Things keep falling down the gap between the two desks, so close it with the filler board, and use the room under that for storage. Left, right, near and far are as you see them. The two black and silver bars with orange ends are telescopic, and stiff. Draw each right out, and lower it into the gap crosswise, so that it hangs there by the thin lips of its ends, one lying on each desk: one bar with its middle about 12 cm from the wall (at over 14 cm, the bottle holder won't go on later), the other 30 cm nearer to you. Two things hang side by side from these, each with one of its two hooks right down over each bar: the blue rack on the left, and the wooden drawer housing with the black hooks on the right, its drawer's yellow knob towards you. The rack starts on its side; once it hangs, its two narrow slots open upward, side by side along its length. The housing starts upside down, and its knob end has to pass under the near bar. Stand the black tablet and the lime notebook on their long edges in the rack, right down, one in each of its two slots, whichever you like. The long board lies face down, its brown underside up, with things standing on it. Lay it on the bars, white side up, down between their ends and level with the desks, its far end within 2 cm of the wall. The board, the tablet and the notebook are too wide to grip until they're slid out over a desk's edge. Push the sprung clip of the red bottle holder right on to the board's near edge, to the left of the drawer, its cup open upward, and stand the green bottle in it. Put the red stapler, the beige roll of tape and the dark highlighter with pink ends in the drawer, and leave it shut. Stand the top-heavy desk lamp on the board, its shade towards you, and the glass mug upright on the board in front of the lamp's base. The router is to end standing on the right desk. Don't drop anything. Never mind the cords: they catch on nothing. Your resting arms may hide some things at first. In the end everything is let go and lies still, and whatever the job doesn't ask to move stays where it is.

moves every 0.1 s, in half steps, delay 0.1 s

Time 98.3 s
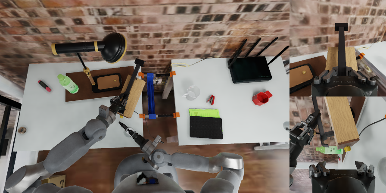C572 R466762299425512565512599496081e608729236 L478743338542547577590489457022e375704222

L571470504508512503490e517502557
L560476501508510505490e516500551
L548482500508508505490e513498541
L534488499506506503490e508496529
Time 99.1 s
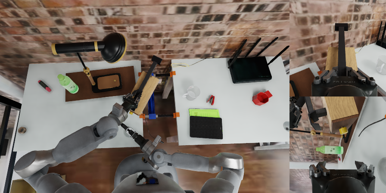C572 R466762299425512565512599496081e608729236 L495736339548543576586496448022e379705237

hold
hold
hold
L507504507498498498490e505504508
L522514524493492491490e523514530
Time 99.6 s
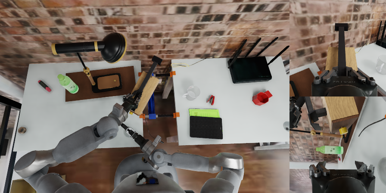C572 R466762299425512565512599496081e608729236 L496736339548543576586496448022e381705238

L546532546487486483490e547526558
L569550561480480482490e573530588
L589566563475474484490e597522610
L603578556471474490490e619506625
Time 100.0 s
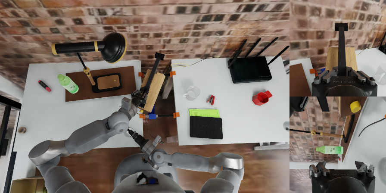C572 R466762299425512565512599496081e608729236 L508743348544547576590480460022e392709252

L606584544470474500490e633484628
L593580533473472512490e642464623
L572566524480474522490e643446607
L546548520486474527490e633436585
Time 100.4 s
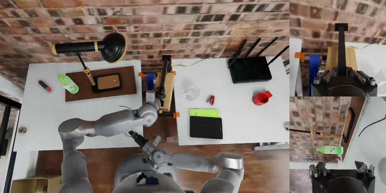C572 R466762299425512565512599496081e608729236 L530758353529563572595475484022e419706276

L520530520492474527490e615434563
L503514518498480522490e586444541
L493506517501488516490e550464522
L489504513501494508490e519486509
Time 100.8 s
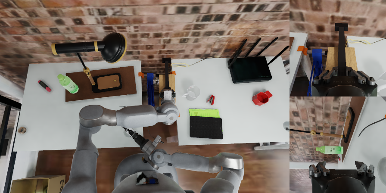C572 R466762299425512565512599496081e608729236 L536763354508570571599490499022e440694289

L491502509
L493502507
L495502506
L495502506
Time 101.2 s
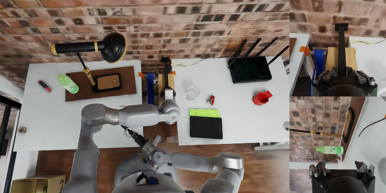C572 R466762299425512565512599496081e608729236 L535764355505570571600492501022e442693289

L496500504
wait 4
L498498502
L496494504502500500490
L496524504
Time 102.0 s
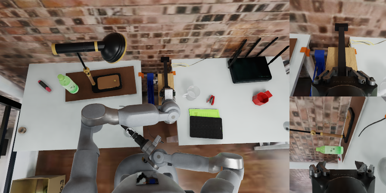C572 R466762299425512565512599496081e608729236 L534764356505570571600492501022e442694289

L500556502
L498556494
L498554494
L504560500
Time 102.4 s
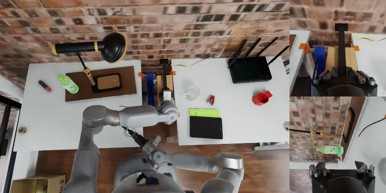C572 R466762299425512565512599496081e608729236 L534772357505570572600492501022e443696288

L500552494
L498552494
L502560502
L500554494
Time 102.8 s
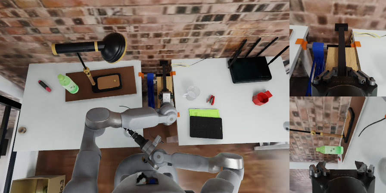C572 R466762299425512565512599496081e608729236 L535784357505569572600492501022e445701286

L496534480
L504520474
L506520451
L508510445e493526485
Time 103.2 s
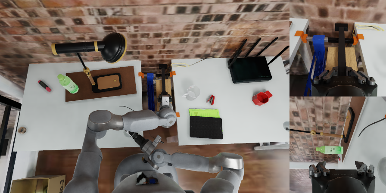C572 R466762299425512565512599496081e608729236 L534788354504570572600492502022e445704284

L510502447e491524485
L508504451
L507502465
L504506472
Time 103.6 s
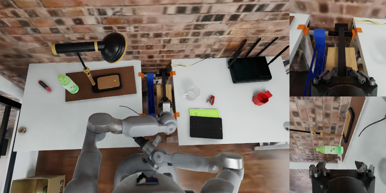C572 R466762299425512565512599496081e608729236 L535789345505570572600492501022e444708282

L502512474
L502512480
L503512488
L503514492e501518488
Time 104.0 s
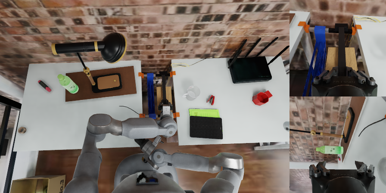C572 R466762299425512565512599496081e608729236 L534790342504570572600492501022e444709281

L503516492e501520486
L502518494
L502516498
L502514496
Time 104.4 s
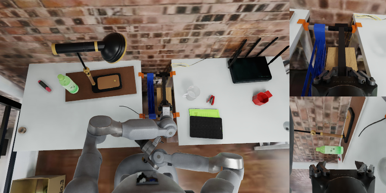C572 R466762299425512565512599496081e608729236 L535793342505570572600492501022e444711280

L504510496
L504506496
L503506494
L502506494
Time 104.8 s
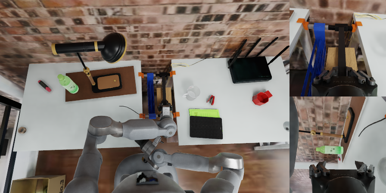C572 R466762299425512565512599496081e608729236 L535794342505569572600492501022e445712279

L502506494
L502506494
L502506494
L502504494
L502504494
L502504494
L502504496
L500504496
L500504496
L500504496
L500504496
L500504496
L500504496
L500504496
L500504496
L500504496500500500521
L500504496500500500521
L498502498500500500517
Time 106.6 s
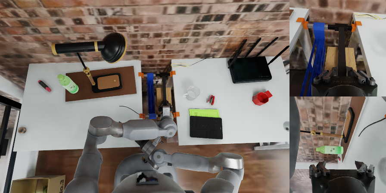C572 R466762299425512565512599496081e608729236 L535795341505570572600492501030e445712279

L497492510502498500505
L497492510
L497494506
L498496504
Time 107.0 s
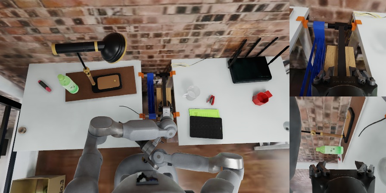C572 R466762299425512565512599496081e608729236 L535795341505570572600492501041e445712279

L498474478
L496450452
L503440436
L504440431
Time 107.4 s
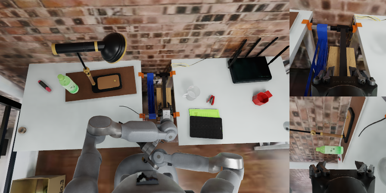C572 R466762299425512565512599496081e608729236 L534788335503569572600493503041e443711280

L505464457
L507488483
hold
hold
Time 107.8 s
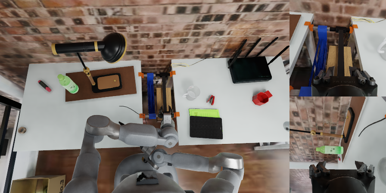C572 R466762299425512565512599496081e608729236 L534782329505569572600492502041e440709281

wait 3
L462492551504494502500e476488506
L364462678519478507500e429456516
L232408807533460511500e377420520
L299426715523470508500e415442511
L264392702525466508500e414436501
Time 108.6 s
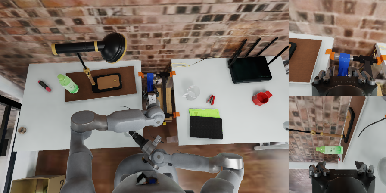C572 R466762299425512565512599496081e608729236 L502771366489558580598495517041e426700283

L234358702529468506500e403428492
L266380656523468506500e423442490
L379436566510484503500e463472493
L474484520e490492497
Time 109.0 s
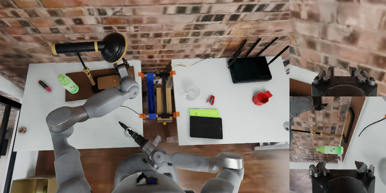C572 R466762299425512565512599496081e608729236 L459749398471545585594495535041e410688282

L469486515
hold
L504502500
L504502500
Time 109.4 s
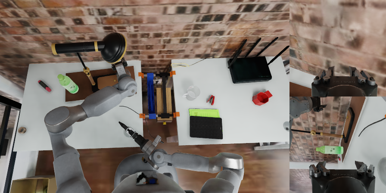C572 R466762299425512565512599496081e608729236 L455747401469544585593495536041e409687282

L504502500
hold
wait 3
R511502507504502498500e506498496
R542504523509504493500e525488484
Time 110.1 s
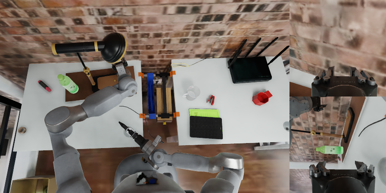C572 R466761299425511565512599496081e609729236 L456747401470544585593495536041e410687282

R590512545519506482500e550470470
R633516559528508472500e573452458
R664516565533508461500e584434449
R684514563538506451500e590418445
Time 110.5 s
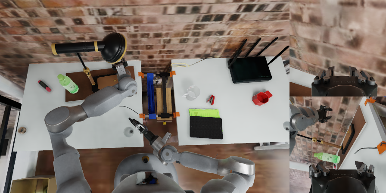C572 R486762308429511569527596512081e619722230 L456747401470544585593495536041e410687282

R697506558541502442500e588400445
R701498550543498436500e584384447
R696490542540492430500e574374454
R681482531536488427500e561370463
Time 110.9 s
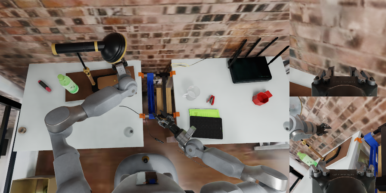C572 R524762318434518573562568539081e635702219 L455747401470544585593495536041e410687282

R661474527534486429500e548372472
R632470521529484435500e533384483
R606472519524486446500e521402490
R575476514517488459500e512426495
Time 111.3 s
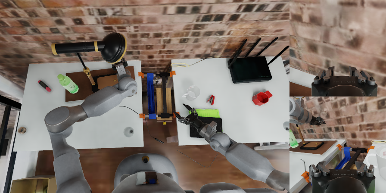C572 R554757323438533571579521558081e645678214 L455747401470544585593495536041e410687282

R545486506508492475500e506454498
R518492505503496490500e502480500
hold
hold
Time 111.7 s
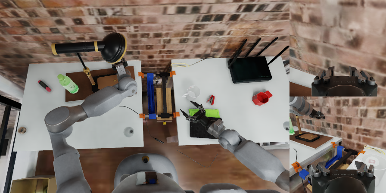C572 R561754325440538571578505563081e646669213 L455747401470544585593495536041e410687282

hold
hold
R508506495500500496500e500494500
R529516490501498486500e502478500
R559528481500494472500e502454500
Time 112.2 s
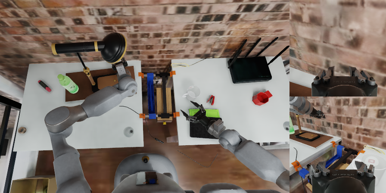C572 R562755324441540570577503563081e646667213 L455747401470544585593495536041e410687282

R588538475501490458500e502432504
R616540470502484446500e499412510
R633540463499478436500e492394523
R646534464498472428500e481382538
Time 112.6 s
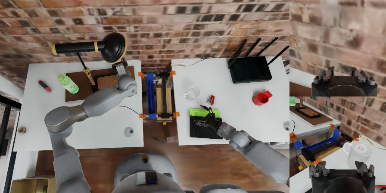C572 R580763318450558565567478571081e646653215 L455747401470544585593495536041e410687282

R650518468498464424500e470378553
R647504476497454420500e456376572
R632490493497444420500e441384589
R609482509496436422500e426396606
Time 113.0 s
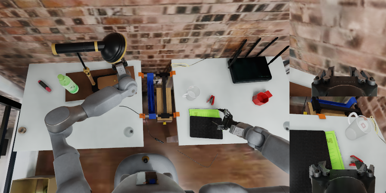C572 R609767311472581552522453585081e638629227 L455747401470544585593495536041e410687282

R580476526494428426500e411412618
R545478538492422432500e400432625
R510488549491418441500e392454627
R474502552490416449500e386476624
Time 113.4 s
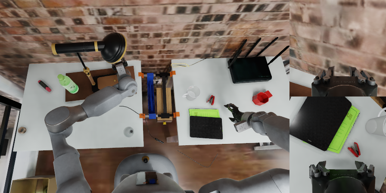C572 R624763315494592539451463579081e620612250 L455747401470544585593495536041e410687282

R446514553488418457500e385494616
R425528542487422467500e388510603
R414538531486428475500e397520589
R415542517486436481500e408526574
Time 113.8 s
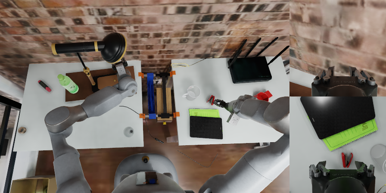C572 R614767324501595530408489538081e598610272 L455747401470544585593495536041e410687282

R421540510489448487500e424526556
R438534503491462493500e445524539
R460522501496478496500e468516523
R484508501498492498500e487506509
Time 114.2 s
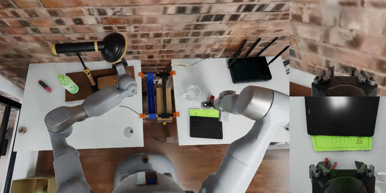C572 R601774325501597524400499505081e584615283 L455747401470544585593495536041e410687282

R494502500
hold
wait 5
R504498502
R506496503
